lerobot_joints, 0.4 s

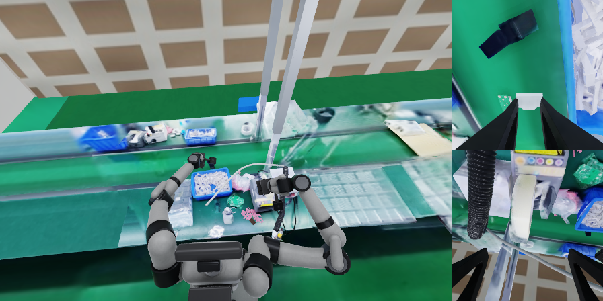R joints 44 95 99 -129 8 -73 -85, 340 -270 312, 51 -7 -86, -9 99 -13, 89. L joints -54 15 -50 -61 -32 25 -66, 628 112 104, 26 1 -96, -96 11 -26, 25. Camera -117 -59 1160, 63 0 -78, -4 -100 -3
{"right_j1.pos": 44.1, "right_j2.pos": 94.8, "right_j3.pos": 98.9, "right_j4.pos": -129.2, "right_j5.pos": 8.2, "right_j6.pos": -72.5, "right_j7.pos": -85.1, "right_grip.pos": 99, "left_j1.pos": -54.2, "left_j2.pos": 14.6, "left_j3.pos": -49.9, "left_j4.pos": -60.9, "left_j5.pos": -31.9, "left_j6.pos": 24.7, "left_j7.pos": -65.7, "left_grip.pos": 28}

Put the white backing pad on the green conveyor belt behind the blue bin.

{"right_j1.pos": 44.1, "right_j2.pos": 94.8, "right_j3.pos": 98.9, "right_j4.pos": -129.2, "right_j5.pos": 8.2, "right_j6.pos": -72.5, "right_j7.pos": -85.1, "right_grip.pos": 99, "left_j1.pos": -49.8, "left_j2.pos": 1.9, "left_j3.pos": -35.1, "left_j4.pos": -41.5, "left_j5.pos": -42.1, "left_j6.pos": 19.0, "left_j7.pos": -60.1, "left_grip.pos": 23}
